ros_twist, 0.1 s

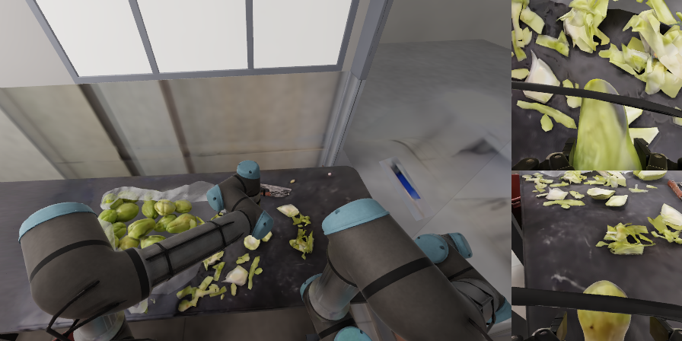R 283 -484 107, 23 60 -77, 93 -36 0, 87. L 442 -61 150, -10 0 -99, 99 0 -10, 65. Camera -44 -50 974, 70 -5 -71, -8 -100 -1

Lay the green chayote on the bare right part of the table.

right_twist: {linear: {x: 0.000, y: 0.000, z: 0.000}, angular: {x: 0.00, y: 0.00, z: 0.00}}
right_gripper: {position: 0.088}
left_twist: {linear: {x: -0.136, y: -0.061, z: 0.025}, angular: {x: -0.01, y: 0.03, z: 0.23}}
left_gripper: {position: 0.024}
